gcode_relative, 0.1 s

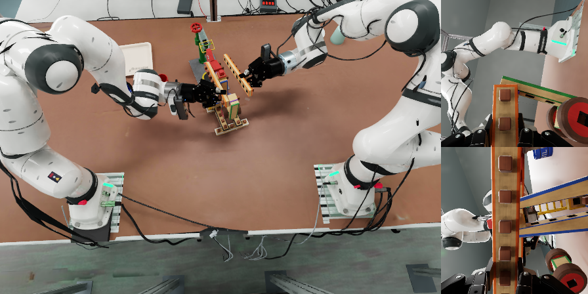R 371 -102 230, -37 93 3, -22 -6 -97, 32. L 300 -23 228, -20 -97 9, -19 -5 -98, 32. Camera -257 11 1030, 39 -1 -92, -5 -100 -1

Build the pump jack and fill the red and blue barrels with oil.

T1 G91 G1 X-0.4 Y1.3 Z-0.5 A0.0 B-0.1 C0.1 S0.0
T2 G91 G1 X0.0 Y0.0 Z0.0 A0.0 B0.0 C0.0 S0.0
